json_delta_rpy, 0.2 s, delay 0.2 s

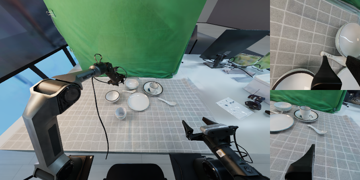R 172 -291 139, 93 3 -38, 10 -98 18, 99. L 496 140 97, 37 -24 -90, 17 -93 32, 43. Camera 23 23 527, 68 -1 -73, 1 -100 2

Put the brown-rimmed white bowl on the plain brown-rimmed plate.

{"left": {"position": {"x": 3.8, "y": -2.2, "z": -3.1}, "grip": 0.43}}
